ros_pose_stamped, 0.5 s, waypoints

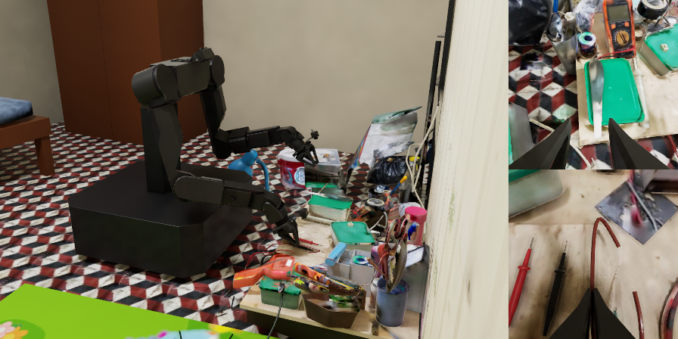R 615 -124 48, 57 1 -82, 0 -100 -1, 3. L 567 306 208, 74 -7 -67, -9 -100 0, 37. Base. Camera 1014 -1577 878, -34 88 -34, 93 36 0
right_pose: {position: {x: 0.6153, y: -0.1236, z: 0.0483}, orientation: {x: -0.954, y: 0.000, z: -0.300, w: 0.004}}
right_gripper: {position: 0.0032}
left_pose: {position: {x: 0.5671, y: 0.3059, z: 0.2082}, orientation: {x: 0.913, y: -0.043, z: 0.405, w: 0.018}}
left_gripper: {position: 0.0370}
base: {forward: 0.0000, left: 0.0000, turn_left: 0.000}

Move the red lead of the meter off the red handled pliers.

right_pose: {position: {x: 0.6150, y: -0.1237, z: 0.0170}, orientation: {x: -0.955, y: -0.005, z: -0.296, w: 0.000}}
right_gripper: {position: 0.0000}
left_pose: {position: {x: 0.5674, y: 0.3056, z: 0.2081}, orientation: {x: 0.914, y: -0.043, z: 0.404, w: 0.018}}
left_gripper: {position: 0.0380}
base: {forward: 0.0000, left: 0.0000, turn_left: 0.001}
